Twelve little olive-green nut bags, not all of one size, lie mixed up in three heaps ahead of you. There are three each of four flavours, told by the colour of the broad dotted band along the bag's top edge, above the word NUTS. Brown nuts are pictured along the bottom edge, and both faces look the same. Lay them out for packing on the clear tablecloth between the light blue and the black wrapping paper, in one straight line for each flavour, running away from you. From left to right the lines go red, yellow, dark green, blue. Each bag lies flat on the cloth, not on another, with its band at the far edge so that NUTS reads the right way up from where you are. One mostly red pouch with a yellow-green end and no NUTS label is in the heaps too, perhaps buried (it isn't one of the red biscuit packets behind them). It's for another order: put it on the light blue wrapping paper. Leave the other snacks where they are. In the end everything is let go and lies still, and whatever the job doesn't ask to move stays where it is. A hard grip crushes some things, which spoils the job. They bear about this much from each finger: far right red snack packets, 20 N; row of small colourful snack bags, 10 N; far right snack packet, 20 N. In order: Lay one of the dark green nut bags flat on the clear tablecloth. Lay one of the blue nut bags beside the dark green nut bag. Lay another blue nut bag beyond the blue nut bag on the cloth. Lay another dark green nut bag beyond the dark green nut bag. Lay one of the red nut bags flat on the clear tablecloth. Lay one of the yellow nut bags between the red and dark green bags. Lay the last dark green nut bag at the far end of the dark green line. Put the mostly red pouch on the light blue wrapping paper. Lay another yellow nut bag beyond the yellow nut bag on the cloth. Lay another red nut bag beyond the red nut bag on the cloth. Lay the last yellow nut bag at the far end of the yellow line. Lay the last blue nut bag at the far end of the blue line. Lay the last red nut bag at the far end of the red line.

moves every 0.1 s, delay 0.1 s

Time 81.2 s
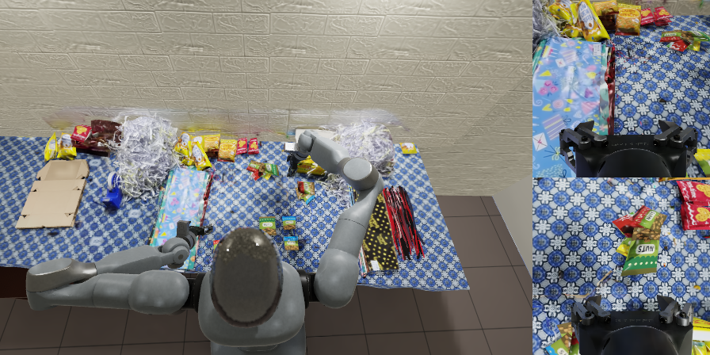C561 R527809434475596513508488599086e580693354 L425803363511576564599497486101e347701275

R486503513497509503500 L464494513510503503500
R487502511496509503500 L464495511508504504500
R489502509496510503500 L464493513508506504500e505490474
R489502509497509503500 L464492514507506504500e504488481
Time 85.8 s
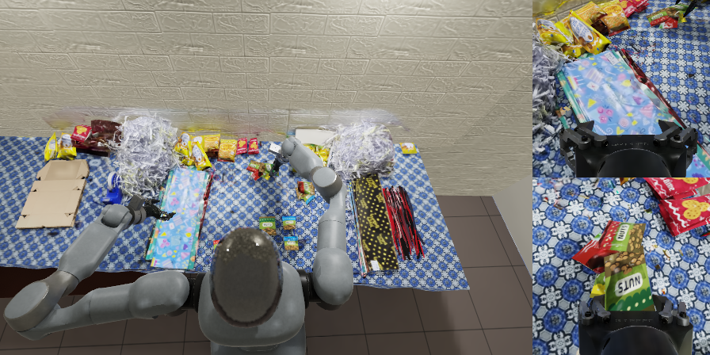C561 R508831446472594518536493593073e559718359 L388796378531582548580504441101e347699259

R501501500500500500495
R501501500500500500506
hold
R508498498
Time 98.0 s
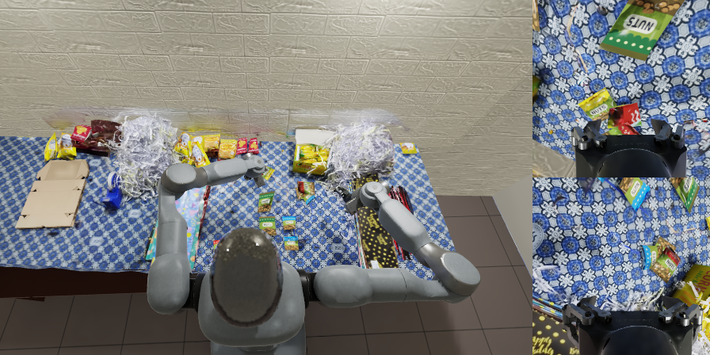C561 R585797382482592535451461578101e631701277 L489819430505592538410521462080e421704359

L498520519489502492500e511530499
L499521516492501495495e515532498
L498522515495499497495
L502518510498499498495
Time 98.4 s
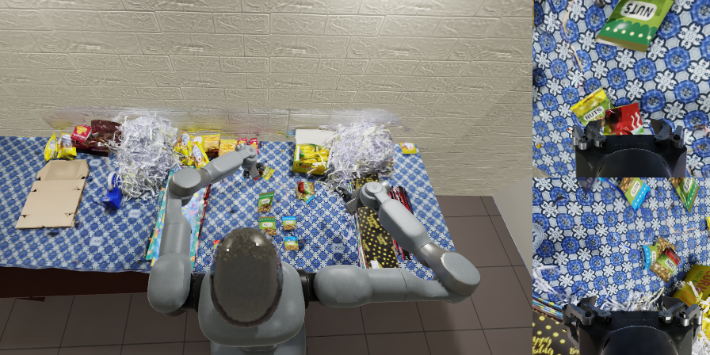C561 R585797382482592535451461578101e631701277 L489828435514596524410522463078e425713358

L501514509500498499495
L500506506500499500495
L501502502500500500495
L500498501500500500495e496505499
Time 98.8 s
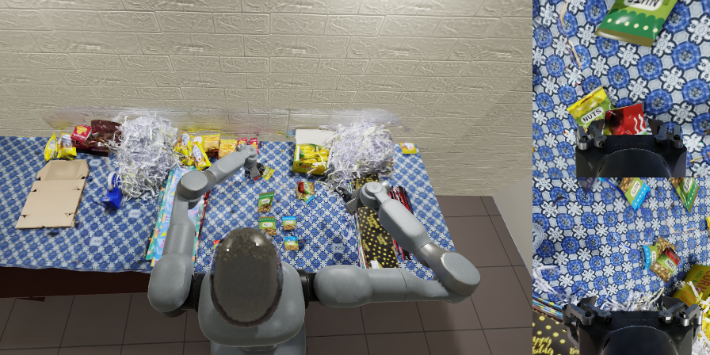C561 R585797382482592535451461578101e631701277 L490832437514596523411523461072e429718358

L500498501500500500495e496505499
L502498500500500499495
L502499500500500499495
L501499500500500499495
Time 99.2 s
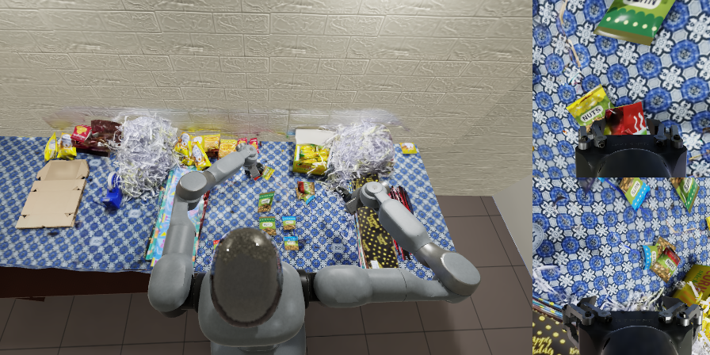C561 R585797382482592535451461578101e631701277 L489832437514596523410522462066e429719357

L501499500500500499495
L502500500500500500495
L502500500500500500495
L501500500500500500495
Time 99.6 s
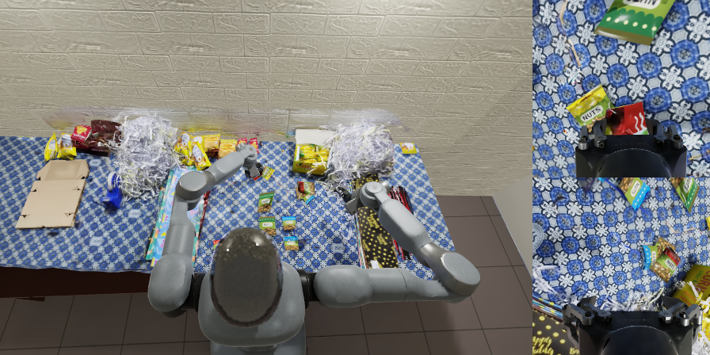C561 R585797382482592535451461578101e631701277 L489832437514596523410522462062e429719357

L500500500500500500508
hold
hold
L504497492
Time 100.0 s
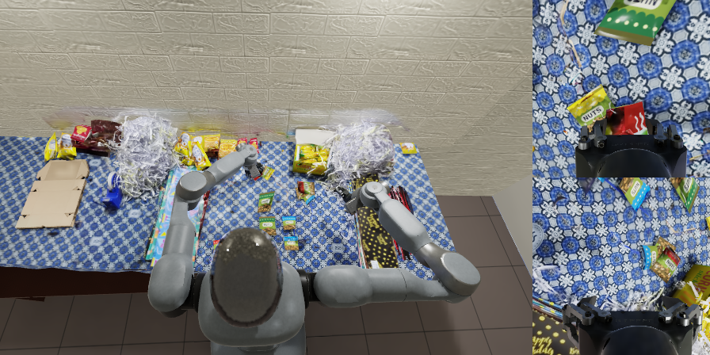C561 R585797382482592535451461578101e631701277 L489832437514596523410522462062e428719357

L507494484
L511483479
L512474478
L508465486e478487499
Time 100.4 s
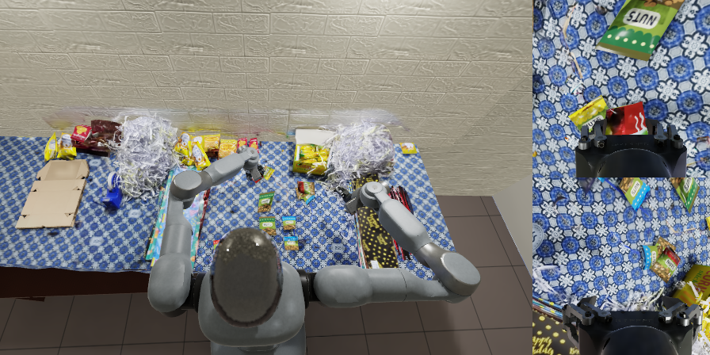C561 R585797382482592535451461578101e631701277 L491828431514596523411522461062e424716358

L504462493e481488498
L502475499
L502490500
L500501498
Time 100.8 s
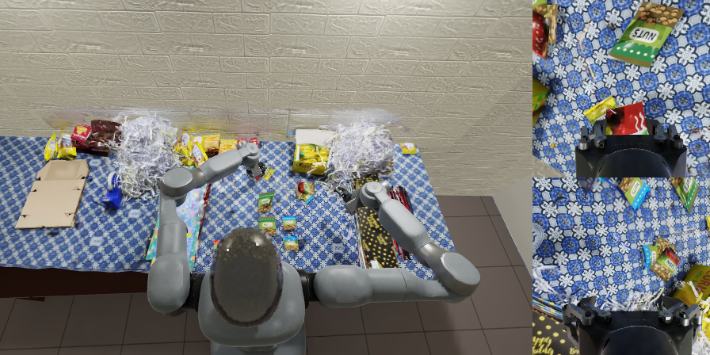C561 R585797382482592535451461578101e631701277 L492817429514596523410523462062e418712357

hold
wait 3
L497484499
L495467498
L492450498503496502500
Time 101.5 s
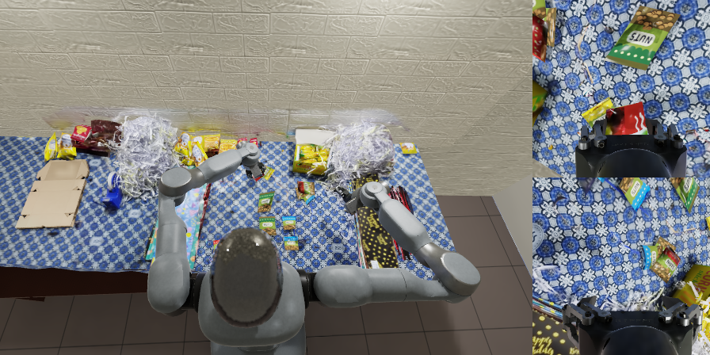C561 R585797382482592535451461578101e631701277 L491814428514597522410522461062e416710357

L490446494505493504500
L485462487505494505500e478486494
L479479483505494505500e476494492
L475490481504494504500
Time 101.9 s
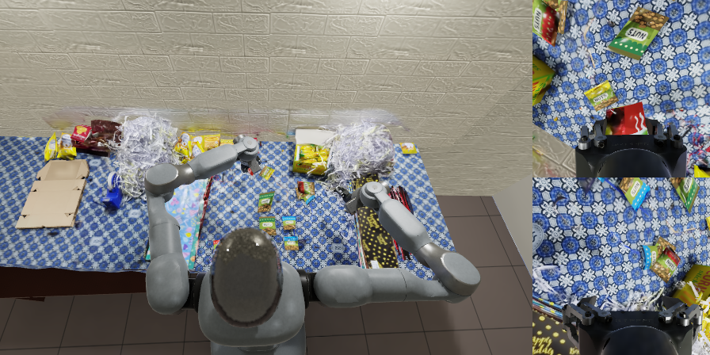C561 R585797382482592535451461578101e631701277 L484797426505595530414519453062e408702356

L474493481504495505500
L471497482505494505500
L471501481504494505500
L484501487502497503500
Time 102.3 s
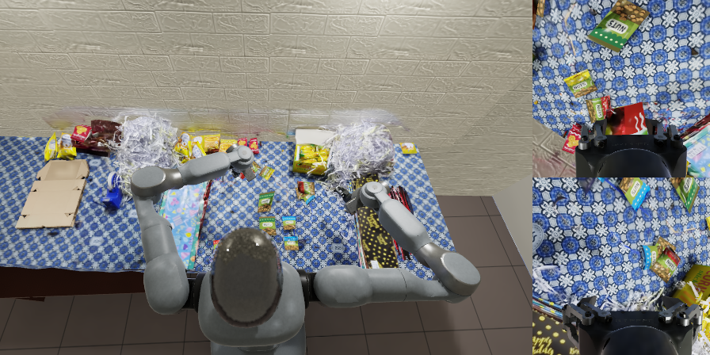C561 R585797382482592535451461578101e631701277 L471795419495593536418517445062e399700352

L484499489503497502500
L474499486505494503500
L467501482505493504500
L484501487503497502500
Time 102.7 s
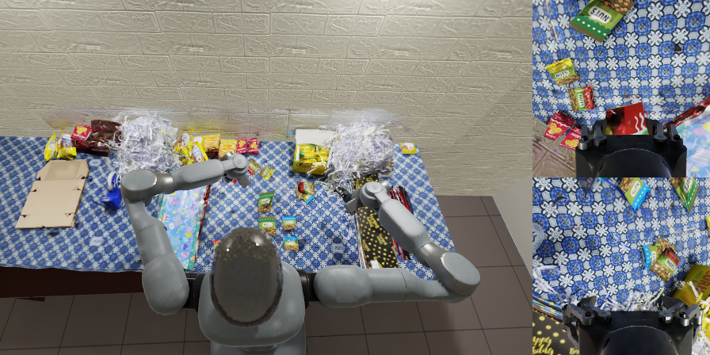C561 R585797382482592535451461578101e631701277 L461795415488591540422516439062e392699349

L484500488503496502500
L475499487504494503500e488492492
L468501482504493503500e484493489
L482500490503496502500
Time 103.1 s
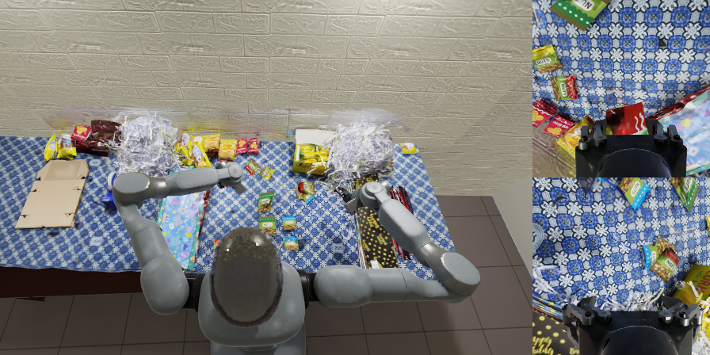C561 R585797382482592535451461578101e631701277 L451796409481588543427517434062e387697346

L483500489503496501500
L476499487505494501500
L468502482505492502500
L483501488502496501500
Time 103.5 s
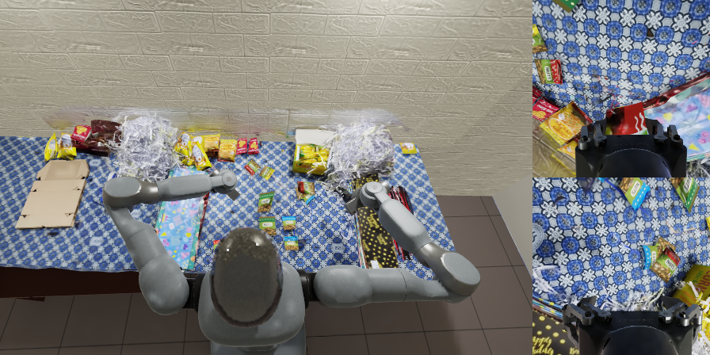C561 R585797382482592535451461578101e631701277 L441796405475585546433520428062e381697342

L483500488502496500500
L475499487504493500500
L470503480503491499500
L486502487501495498500
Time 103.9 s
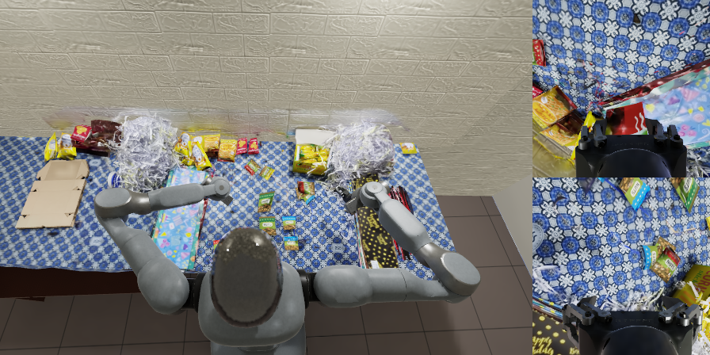C561 R585797382482592535451461578101e631701277 L430797400470583548440522423062e373705334

L485500490502495497500
L477499488503493497500
L468502481502490497500
L485499490501495498500
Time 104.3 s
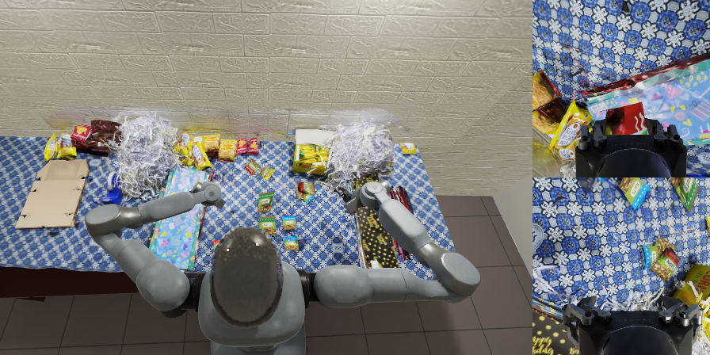C561 R585797382482592535451461578101e631701277 L420797395468582547449526418062e365715323

L484500490501495497500
L476499487501493496500
L468501483500491495500
L484499492501496497500
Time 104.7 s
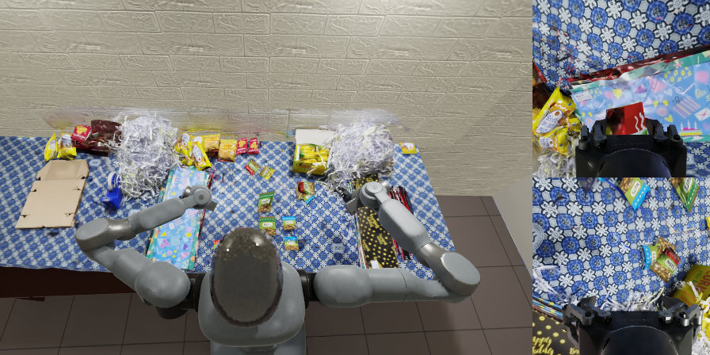C561 R585797382482592535451461578101e631701277 L411798389467584543458528414062e359720312

L483503492501495497500
L477508488500493495500
L469510484499492494500
L479518490499491494500
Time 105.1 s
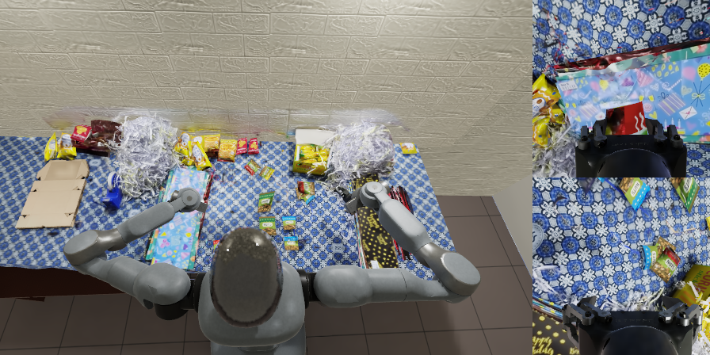C561 R585797382482592535451461578101e631701277 L402801384469586540468530410062e354720302

L487528495498491494500
L494527497498493494500
L494522500498492495500
L498520502498492495500
